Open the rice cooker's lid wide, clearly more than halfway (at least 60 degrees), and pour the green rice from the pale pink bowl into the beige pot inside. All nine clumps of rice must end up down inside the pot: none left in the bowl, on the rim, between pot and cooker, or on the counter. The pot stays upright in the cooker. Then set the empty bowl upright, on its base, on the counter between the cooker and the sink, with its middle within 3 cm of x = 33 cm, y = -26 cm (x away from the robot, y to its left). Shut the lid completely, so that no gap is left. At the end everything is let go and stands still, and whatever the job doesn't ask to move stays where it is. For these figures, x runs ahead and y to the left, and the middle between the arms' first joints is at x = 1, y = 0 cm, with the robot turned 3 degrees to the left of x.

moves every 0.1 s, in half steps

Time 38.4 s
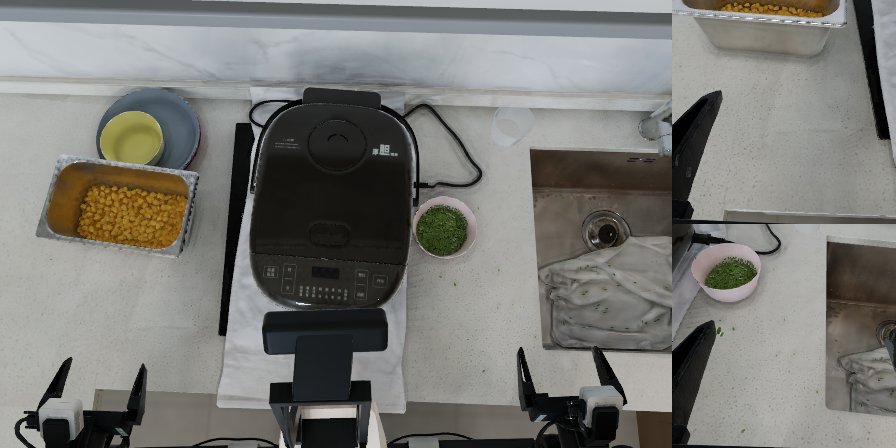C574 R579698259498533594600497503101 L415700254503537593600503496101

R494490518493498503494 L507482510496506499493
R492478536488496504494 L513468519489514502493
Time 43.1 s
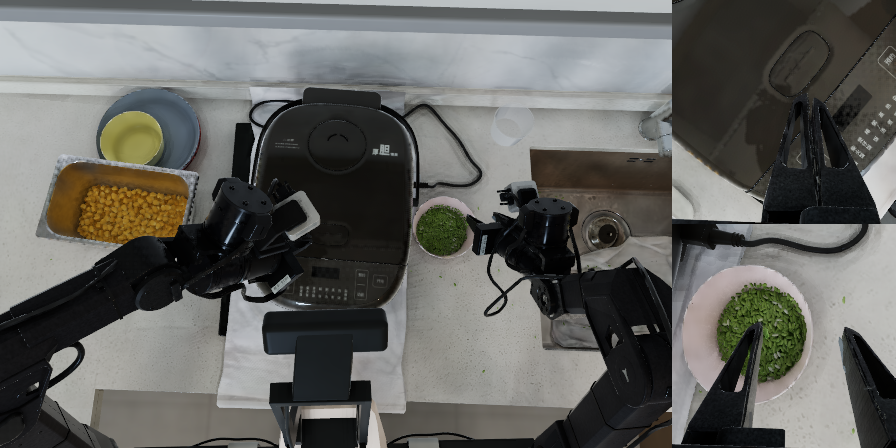C574 R563726317475573564597520514044 L490683297554577534553500415000

R498554506497502500489 L531562525492502511500
R499564502496502499493 L530566526492500511500
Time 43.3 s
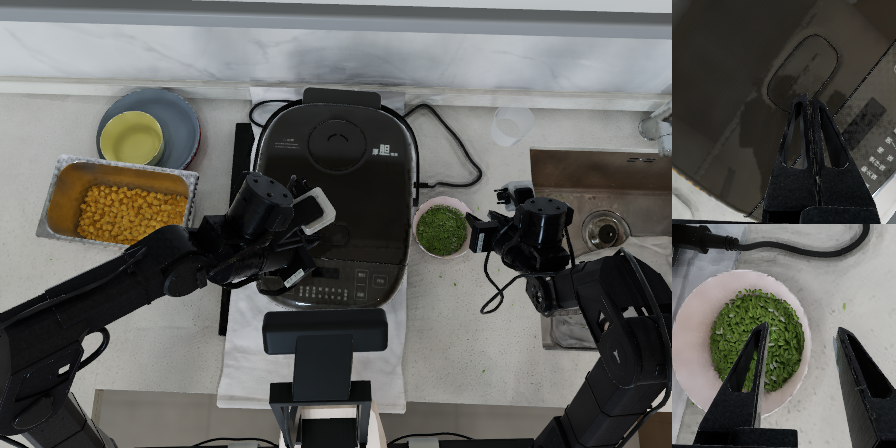C574 R563730319475572565597521514037 L493689299551580531553500415000

R497558498494500498490 L522554518495500507500
R496552495494500498493 L514546512
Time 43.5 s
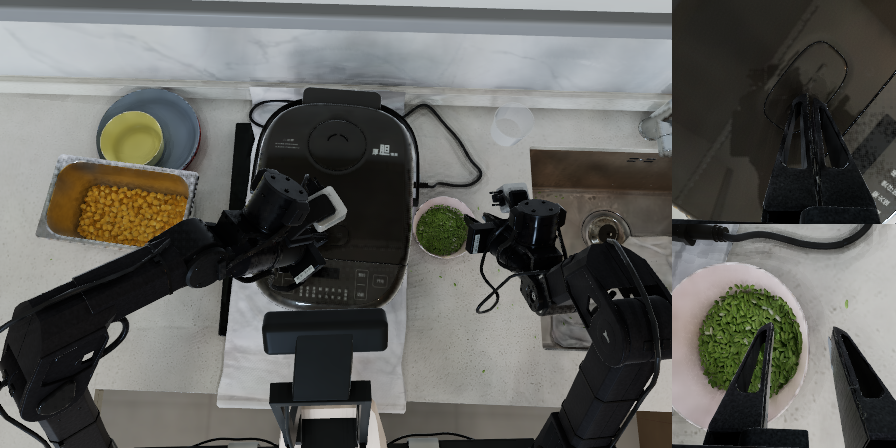C574 R563734319475573564597521514031 L495694301549582530553500415000

R496544495496500499489 L505534506
R496542495497500500493 L499530502
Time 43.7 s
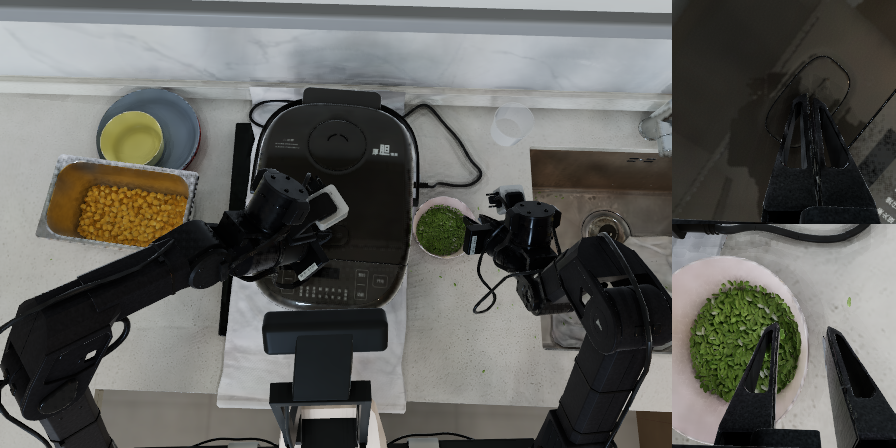C574 R562738319476573564597521513024 L496694302552579532553500415000

R497528493497500500474 L495548497
R499516492497500500477 L493570495495500507500
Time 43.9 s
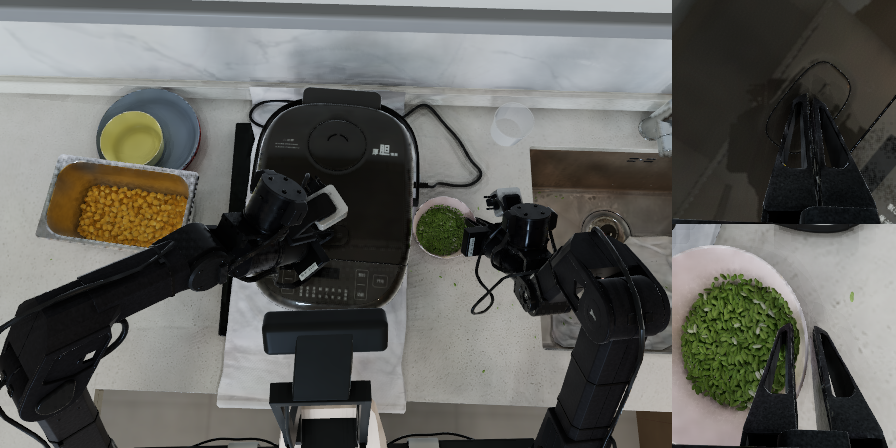C574 R562740319475573563597521513007 L497695302554577534553500415000

R499506494498500499489 L490538493494500508500
R500502497 L488502489491500513500
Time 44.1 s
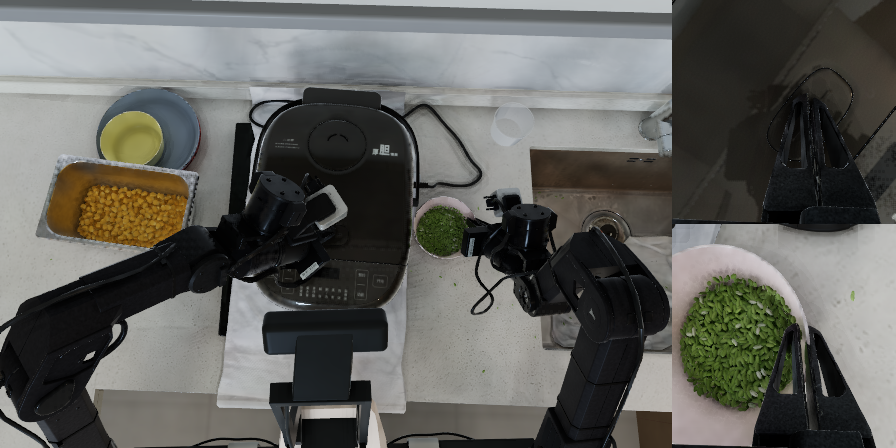C574 R562740319475573563597521513003 L496695302553578534553500415000

L486486488491500513500
L491472479500496497500
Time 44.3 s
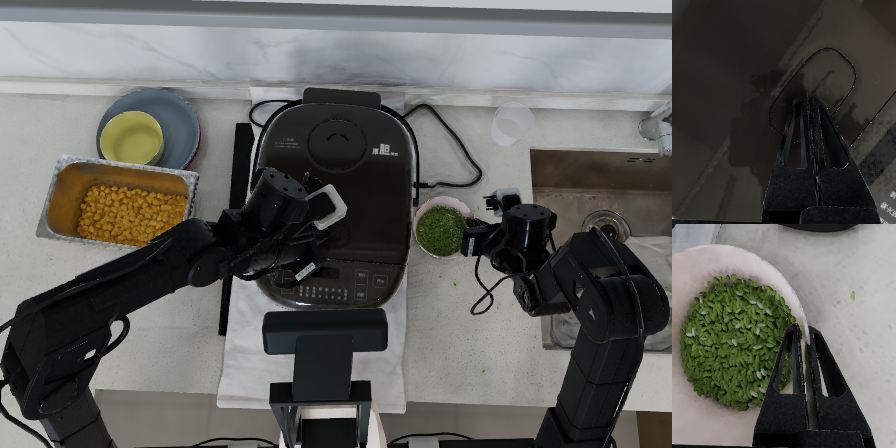C574 R562740319476573563597521513003 L495694301550580532553500415000

L488462469509494484500
R503480495 L476458451515492479500
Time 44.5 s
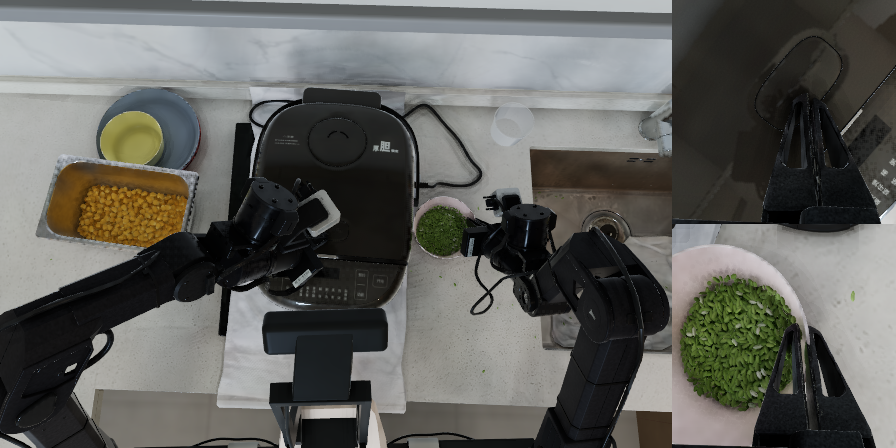C574 R562740318476574563597521513003 L494690299555575537555500417000

R506456492 L468456445519488474500
R507432493 L469464446517490473500
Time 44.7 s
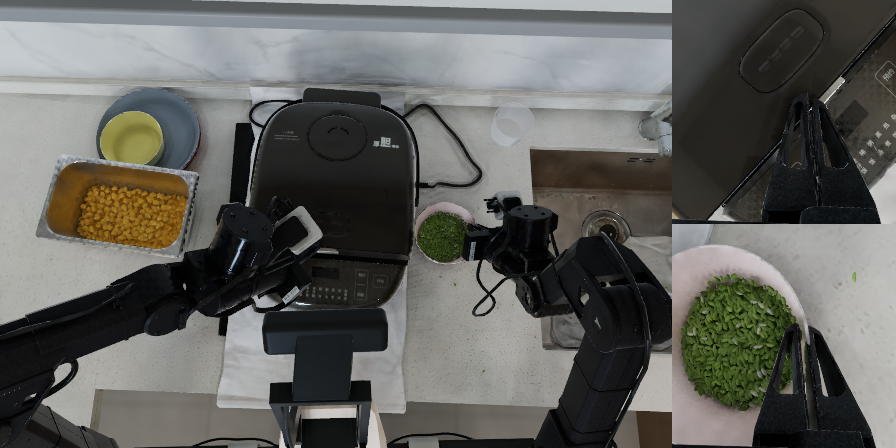C574 R562739315476577559597521512003 L491685294560567544559501419000

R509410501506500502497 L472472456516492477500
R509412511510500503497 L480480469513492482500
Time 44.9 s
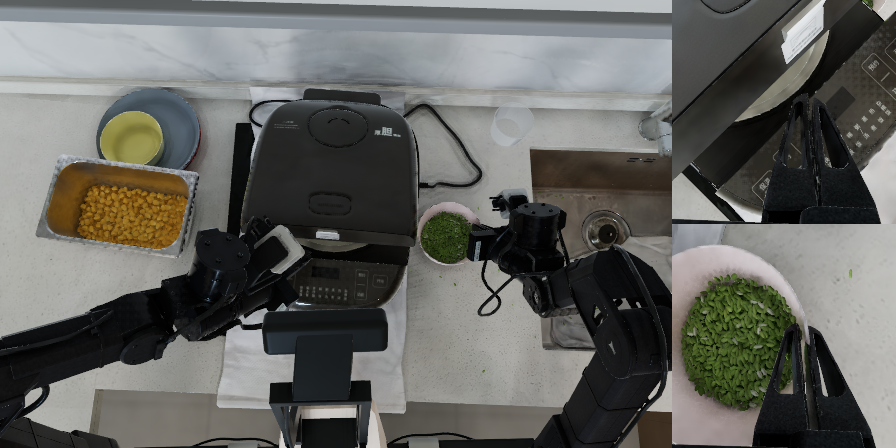C574 R563732315476577559597521512003 L488683290563561549561501421000

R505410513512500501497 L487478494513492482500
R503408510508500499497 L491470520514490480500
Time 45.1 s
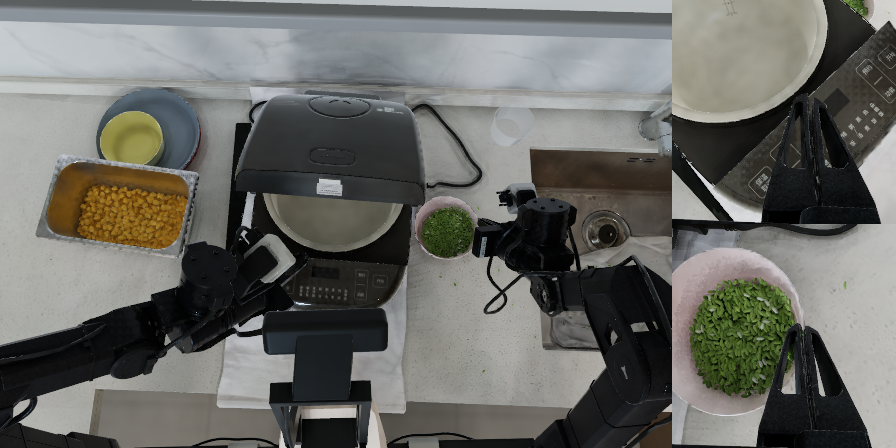C574 R564726315476577560597521512001 L488680290565554553563500422000

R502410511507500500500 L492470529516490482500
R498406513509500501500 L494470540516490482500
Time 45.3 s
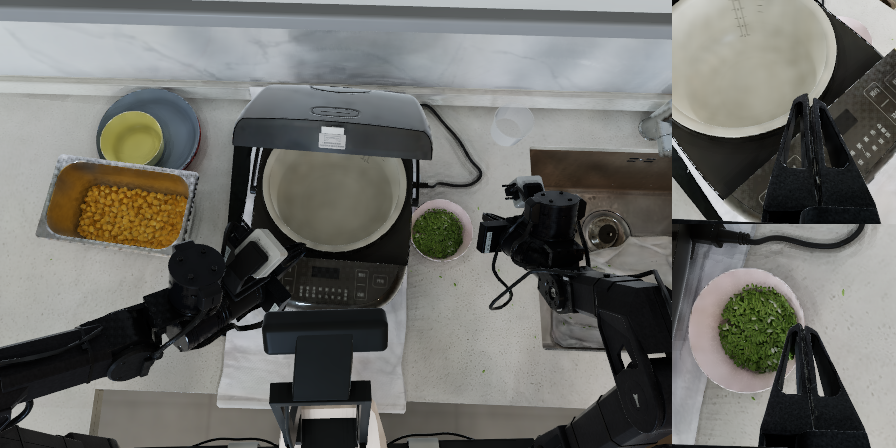C574 R564719315476576560597521512000 L487677293566547558566500425000

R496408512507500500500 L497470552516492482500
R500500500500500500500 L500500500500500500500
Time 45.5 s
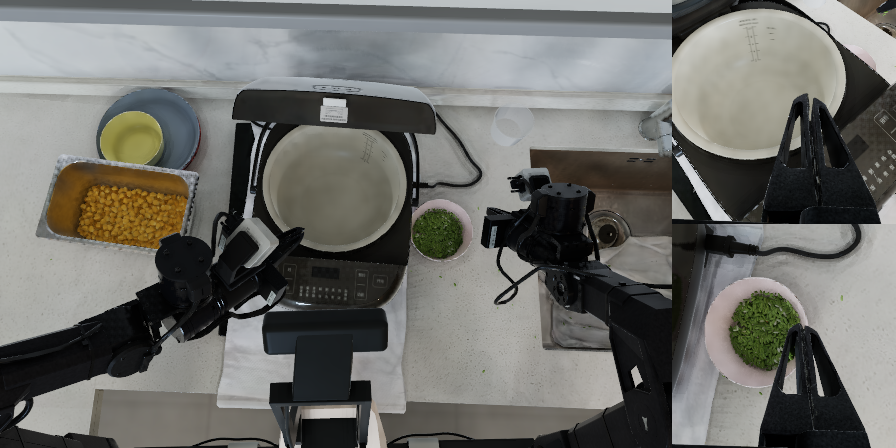C574 R563712317476575562597521513000 L487674297567541561567500426000

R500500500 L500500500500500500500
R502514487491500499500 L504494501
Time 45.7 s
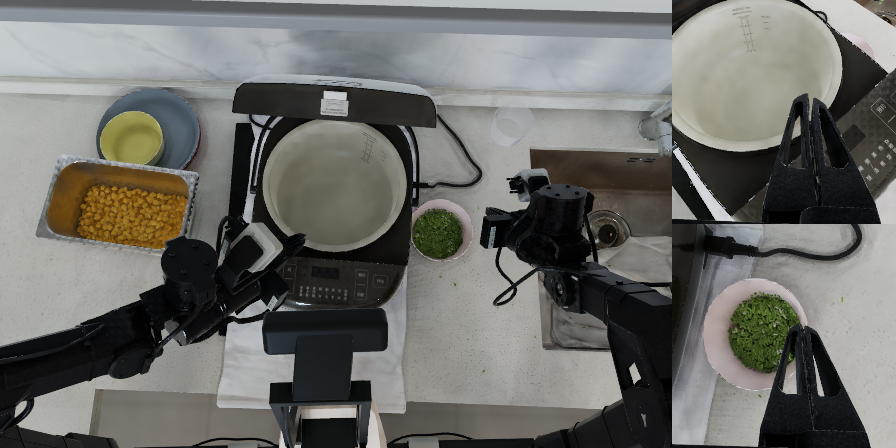C574 R563715315476577559597521512000 L487675296568543560566500425000

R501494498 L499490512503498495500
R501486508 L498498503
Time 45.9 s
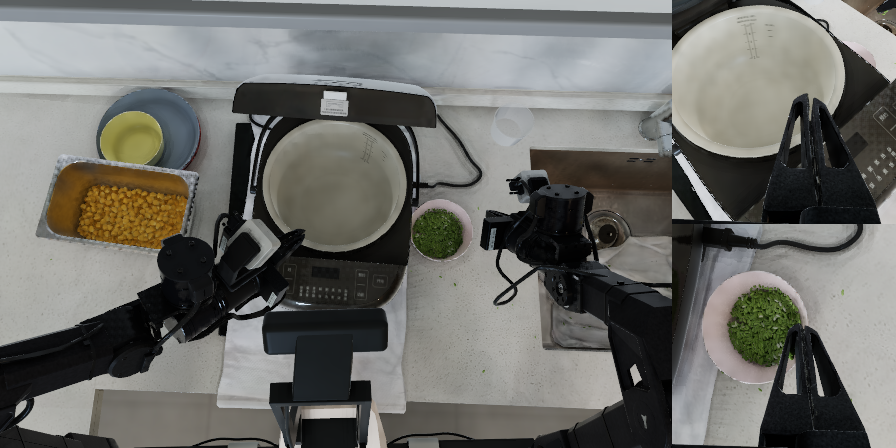C574 R563715315476577559597521512000 L487675296568542561567500425000

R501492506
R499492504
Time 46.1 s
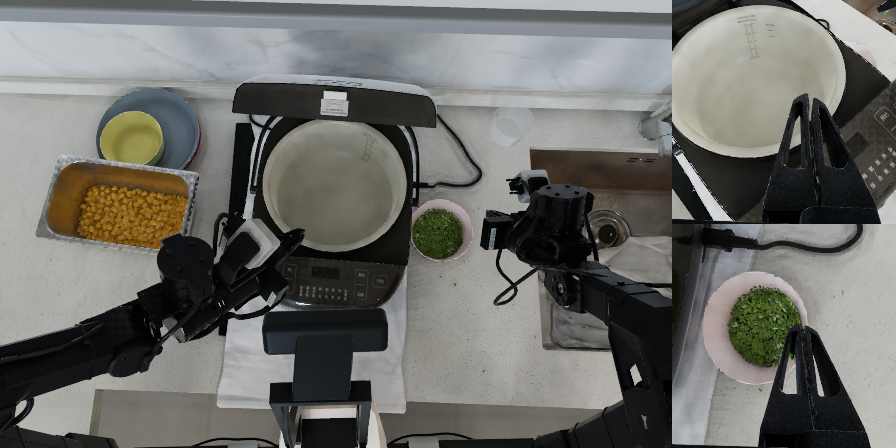C574 R564714315476577559597521512000 L487675297568542561567500425000

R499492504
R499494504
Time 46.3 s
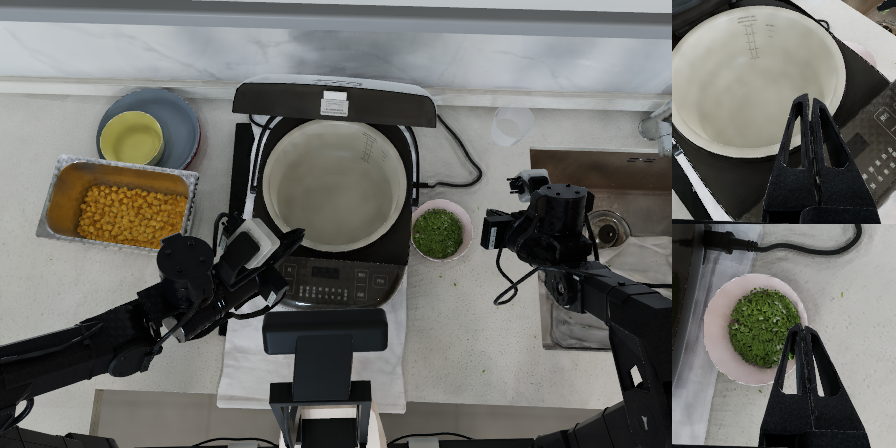C574 R564714315476577559597521512000 L487675297568541561567500426000

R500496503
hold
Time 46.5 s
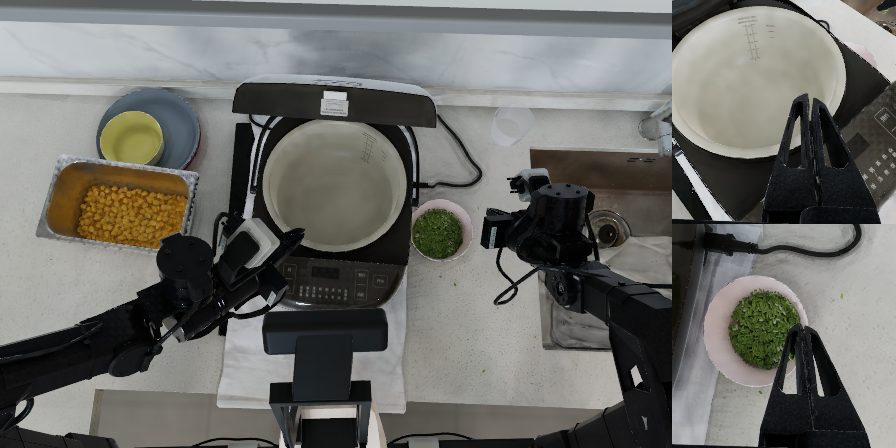C574 R564714315476577560597521512000 L487675297568541561567500426000

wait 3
R498520503502500501514 L501490520505496493500
R495540504502500501510 L498482540510492490500
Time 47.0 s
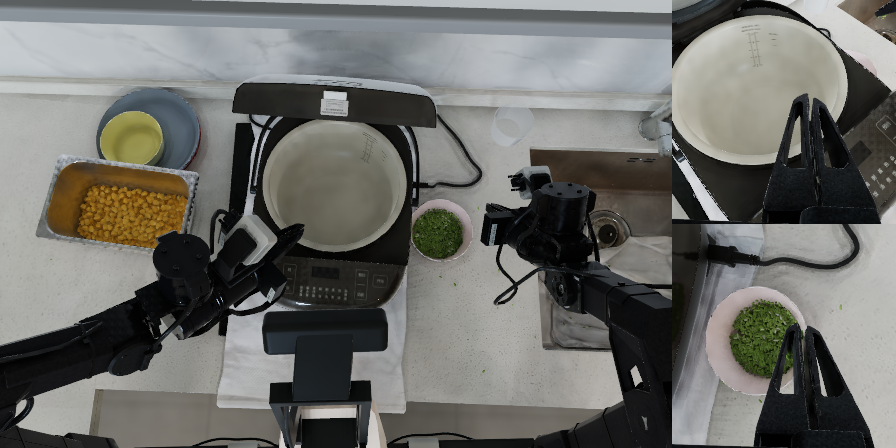C574 R563713318476574563597521513006 L487673299568538563568500427000

R493568500500500500522 L500476559516488484500
R491588496497500500515 L503472566518488481500
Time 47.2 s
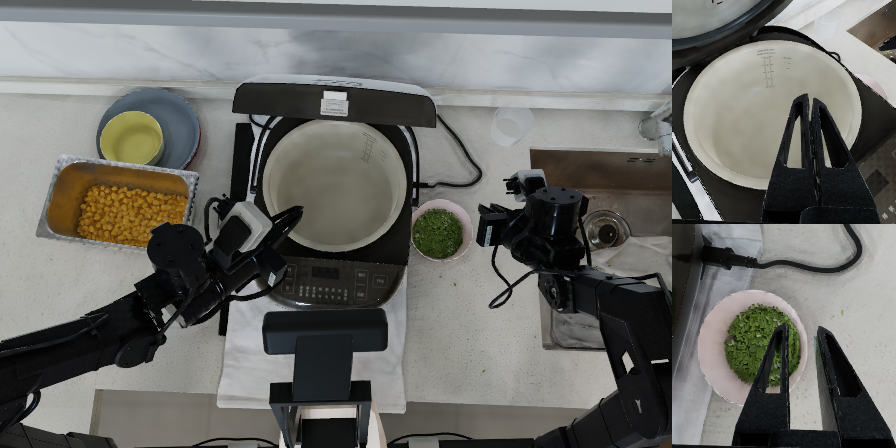C574 R563718318476572565597521514019 L487670305568529567571500429000

R492578494497500500509 L501478554513490485500
R493574493496500499512 L502476556512492486500
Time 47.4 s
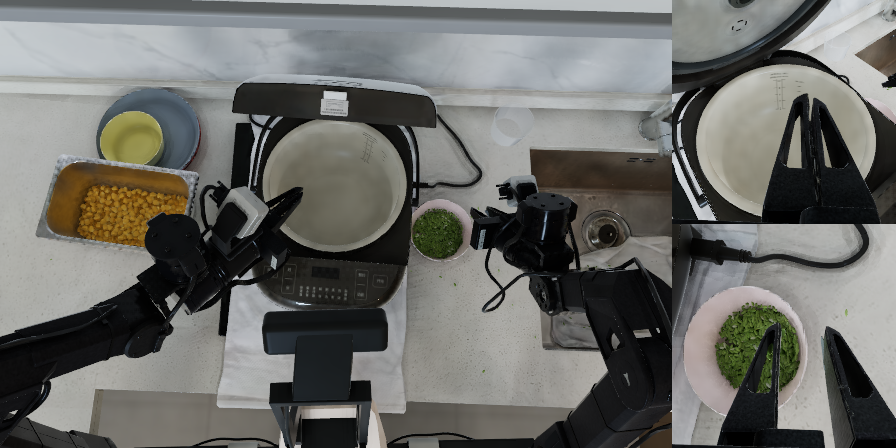C574 R562724319475571566597521514026 L487667310567523571573499431000

R492572494497500500511 L508470562515494486500
R493558495497500500506 L506478551513494489500
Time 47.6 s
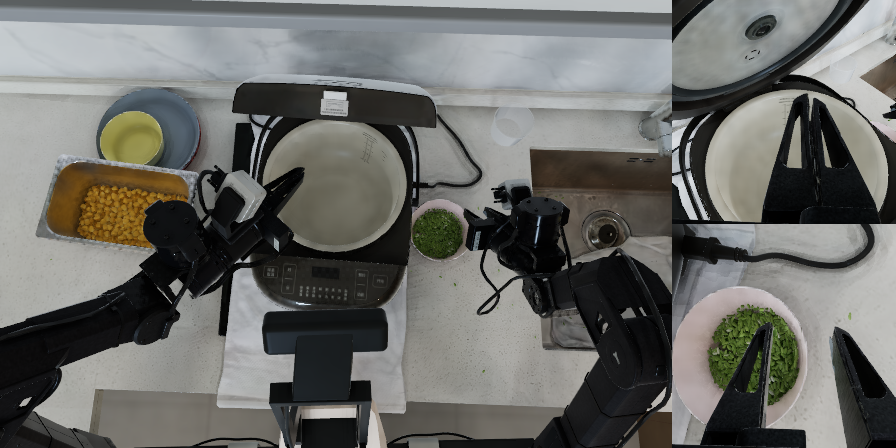C574 R561729319475570567597521514034 L487664316567516573574500433000

R495554489493500500494 L506478551513494489500
R496546492494500498494 L508470557515494486500
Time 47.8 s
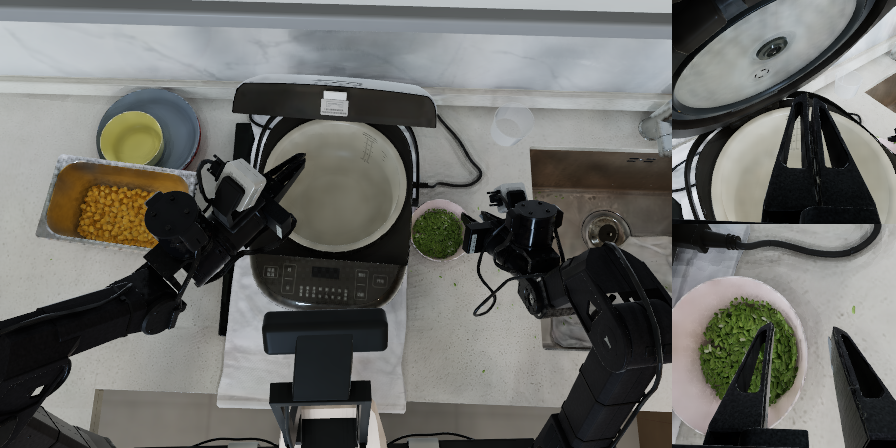C574 R561732319475571566597521514031 L488661320566509575575500434000

R497534493 L507476549511494488500
R496536492494500501492 L507478549503496495500
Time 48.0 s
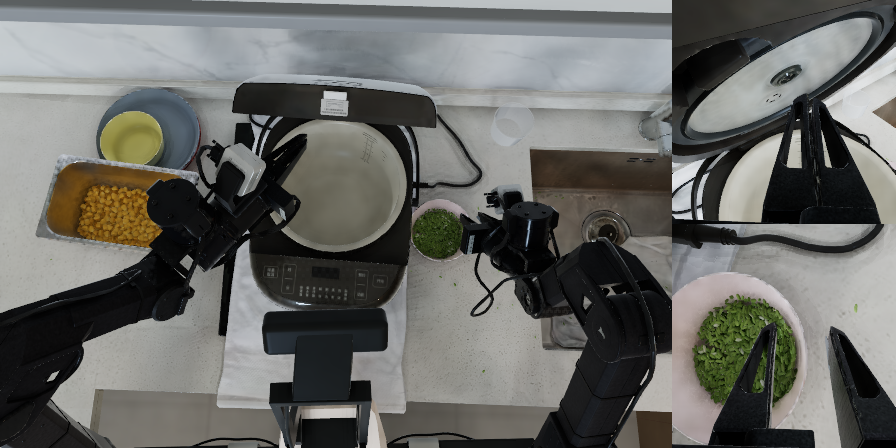C574 R561734319476571566597520514028 L489659325565505576576500435000

R497536493497500500493 L508468557
R497532493 L504470550
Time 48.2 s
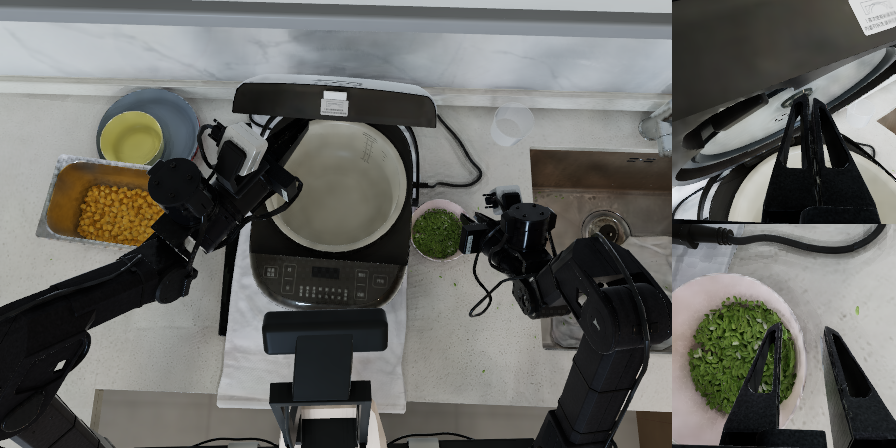C574 R560736320476571566597520514023 L489655331564503576577500436000

R498526489493500500477 L505474552
R499514492496500499477 L507474559
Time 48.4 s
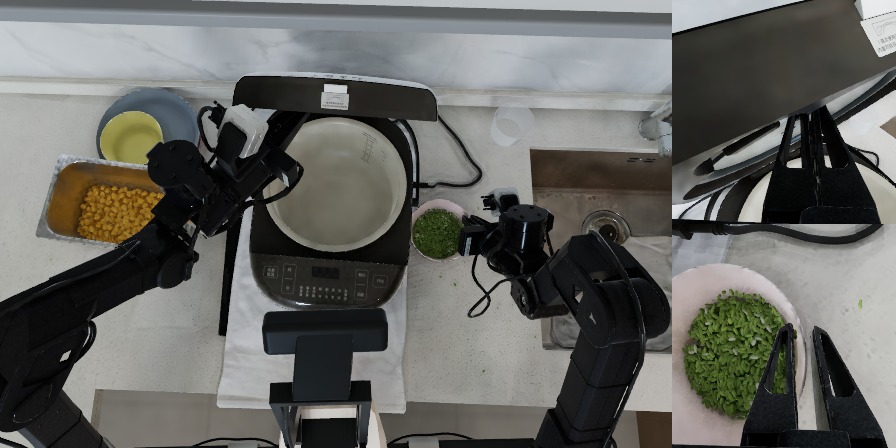C574 R560738319476571566597520514007 L490653335565504576576500435000

R499508494497500500489 L503478551
R499508494 L504480547
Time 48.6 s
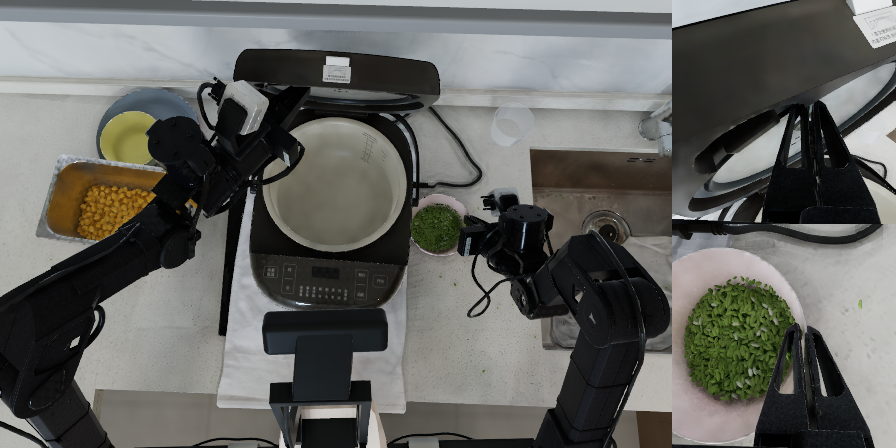C574 R560738319476571566597520514003 L490650340564503577577500436000

R499508494 L505482548
R501508496 L505492535
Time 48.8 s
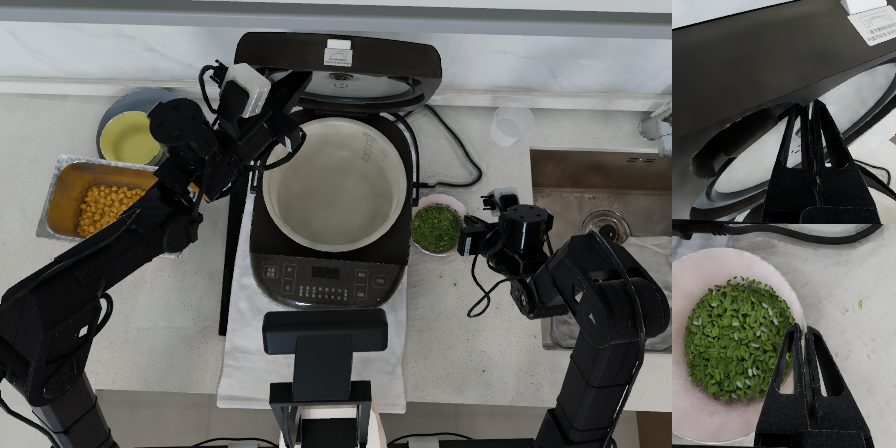C574 R560738319476571566597520514003 L490649344564503577577500436000

R501506496 L501498516
R505484493
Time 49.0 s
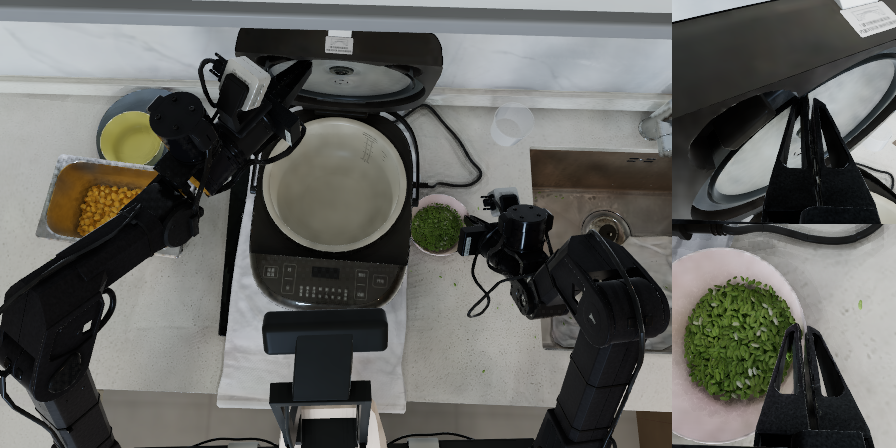C574 R560738319476572565597521513003 L490649345564503577577500436000

R510460490 L502504501
R513434489 L503504500
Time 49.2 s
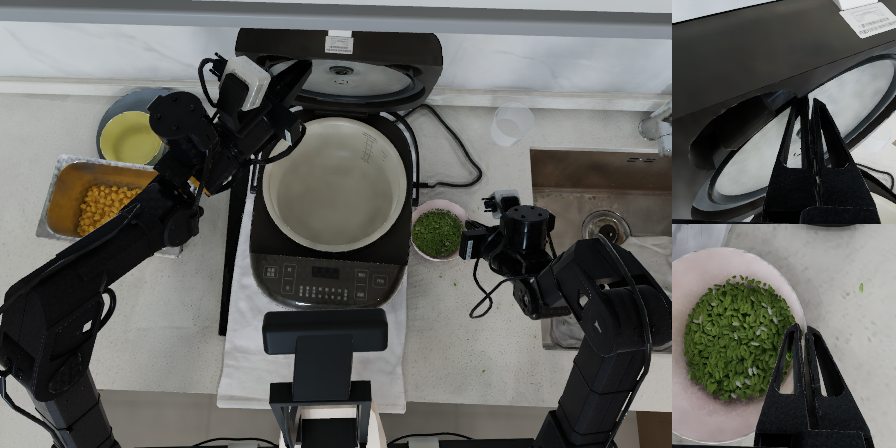C574 R561737316476575561597521512002 L490649345564503577577500436000

R513410499 L503504500
R510410510512500501498
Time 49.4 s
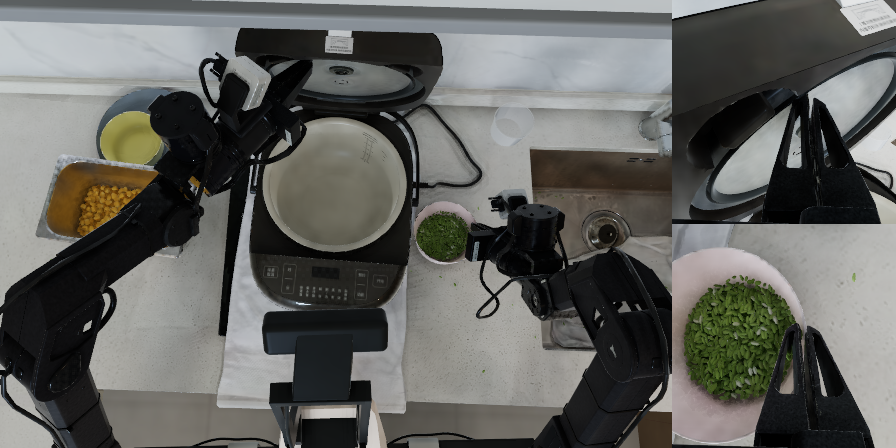C574 R562731315476576560597521512002 L491649345564504577577500436000

R508406513512500501498
R507406510510500500498
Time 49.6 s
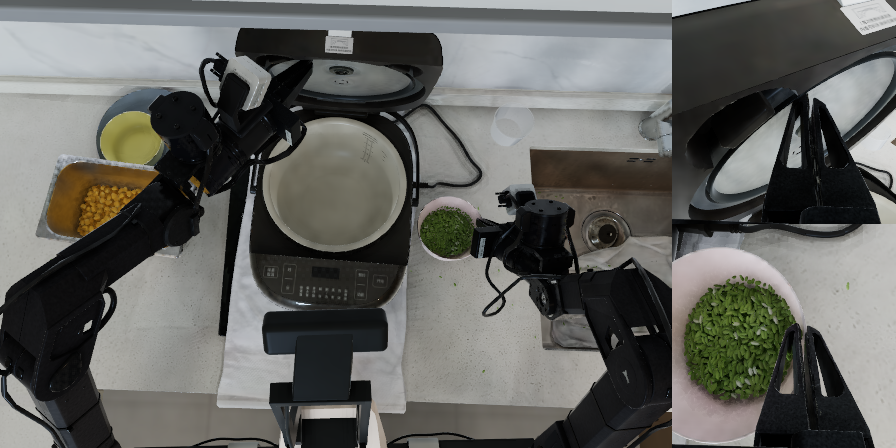C574 R563725314476576560597521511002 L491649345564504577577500436000

R506404512510498500498
R502400514512498501498
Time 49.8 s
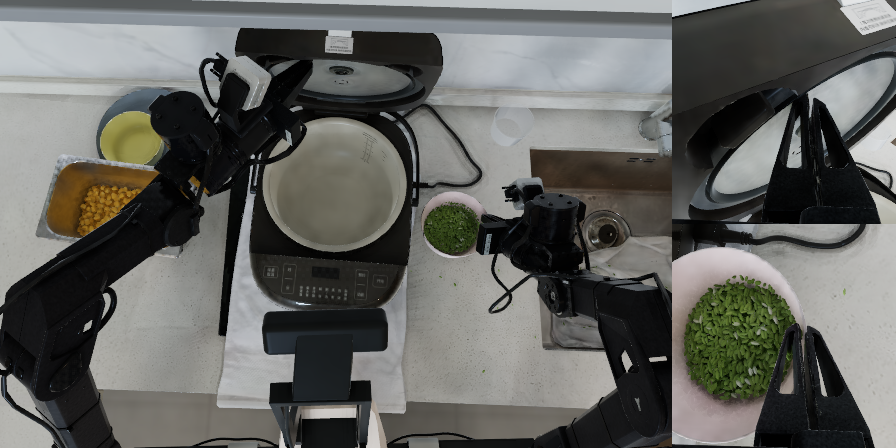C574 R563718315476576561597521512002 L491649345564504577577500436000

R501400516510500500498
R500398514510500500498
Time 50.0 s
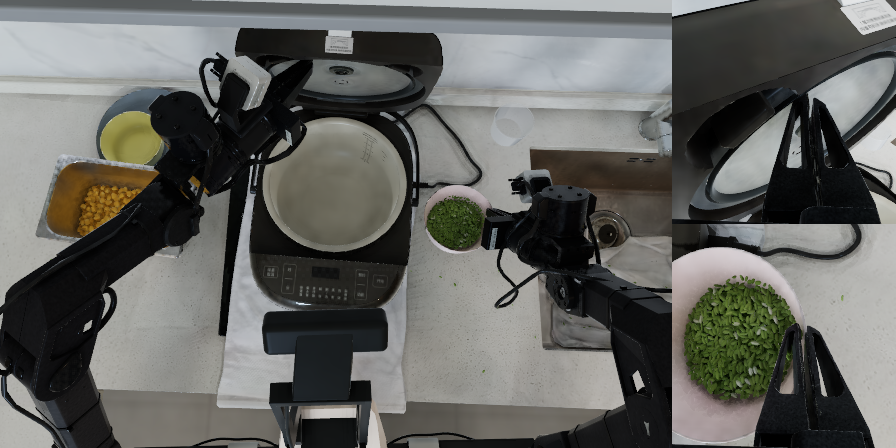C574 R563711315476576561597521512002 L491649345564504577577500436000

R500400514509500501498
R501408513509500501498
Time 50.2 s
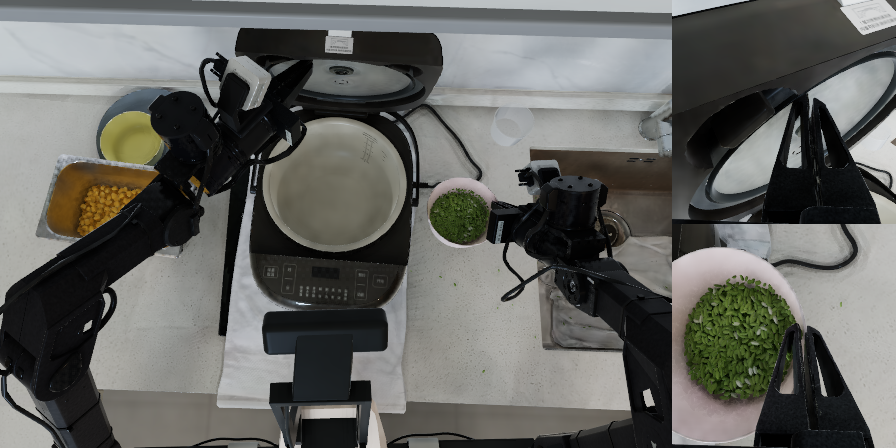C574 R563703316476575561597521512002 L491649345564504577577500436000

R502422511510500500498
R500436510507500500498
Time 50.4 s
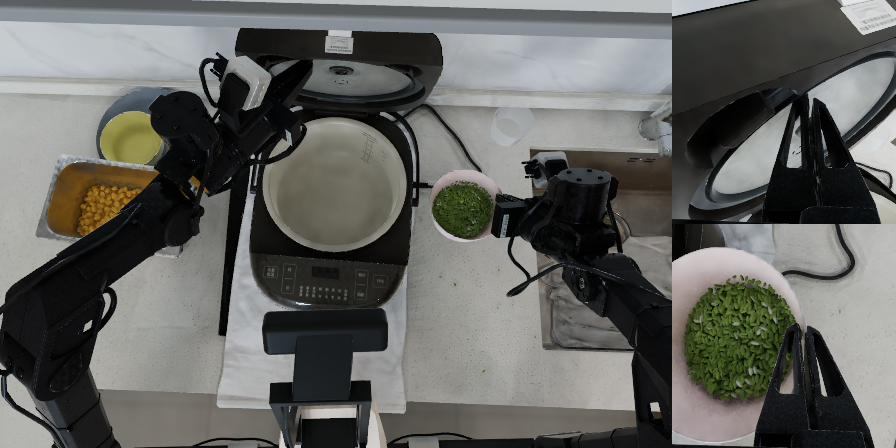C574 R563698317476575562597521512002 L491649345564504577577500436000

R498450506
R500456507507500500498
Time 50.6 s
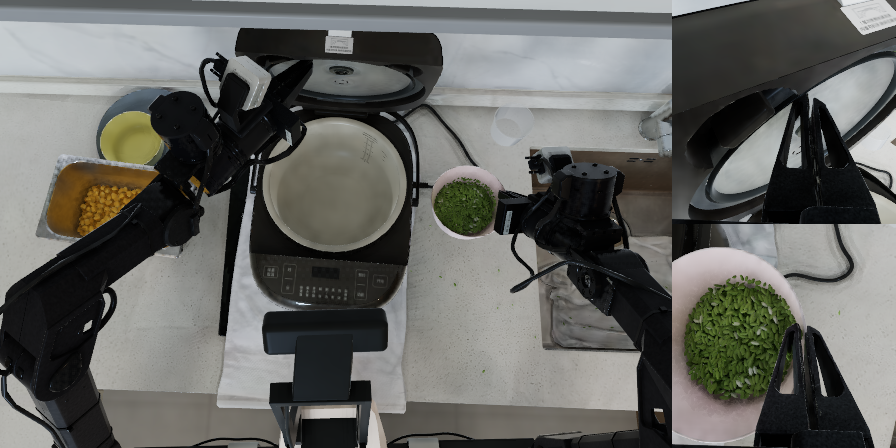C574 R564695317476575562597521512002 L491649345564504577577500436000

R501462506507498500498
R499464504
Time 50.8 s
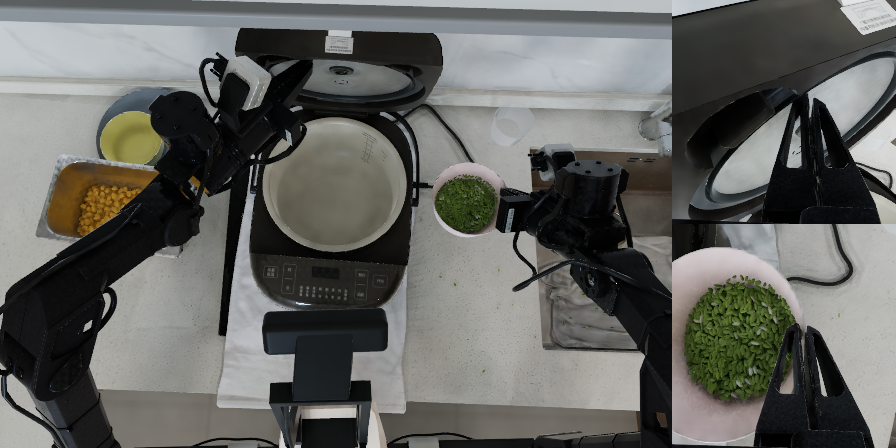C574 R564693317476574562597521513002 L491649345564504577577500436000

R500468503
R499468504
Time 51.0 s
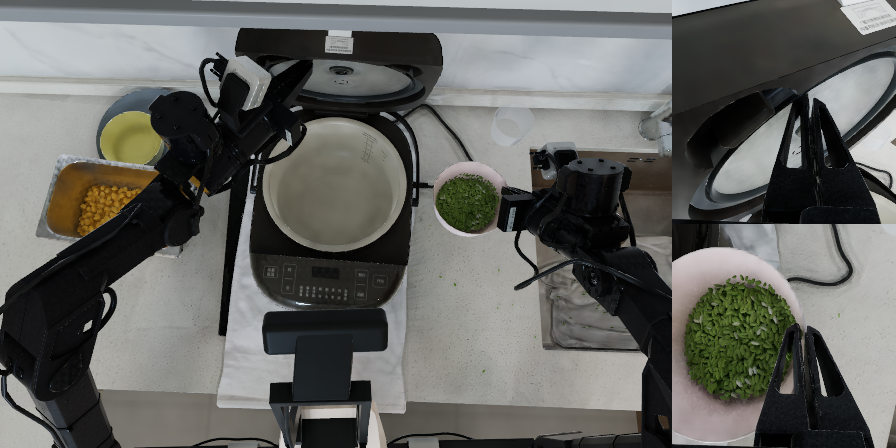C574 R564691317476574562597521513002 L491649345564504577577500436000

R499468504
R501468506
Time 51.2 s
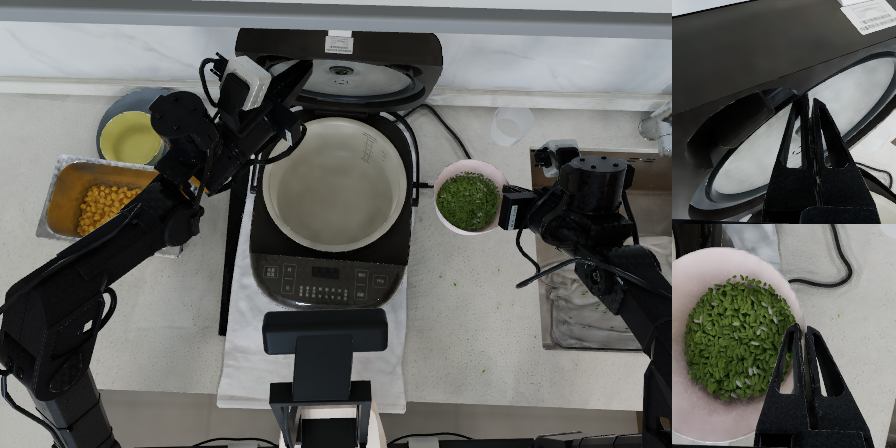C574 R564689317476574562597521513002 L491649345564504577577500436000

R500476503
R500482503
